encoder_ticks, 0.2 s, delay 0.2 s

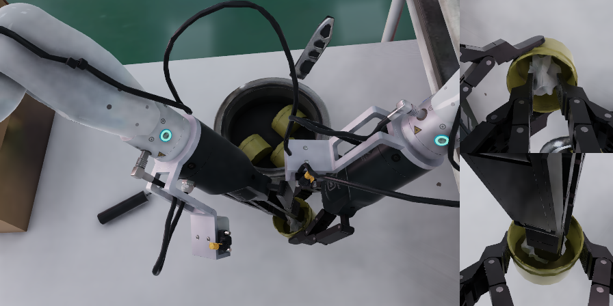R joints 105 -67 -118 55 -39 -51 4, 335 5 94, -15 56 -81, 99 6 -14, 61. L joints -83 58 67 -70 92 69 75, 343 8 108, -7 -53 -84, 22 82 -54, 22. Camera 149 -2 701, 44 17 -88, 8 -99 -15
3240,1287,710,2678,1605,1470,2097,61,1099,2713,2808,1257,3090,2830,2902,22

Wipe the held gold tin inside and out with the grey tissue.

3240,1288,710,2676,1603,1471,2096,50,1101,2723,2809,1275,3088,2835,2397,11
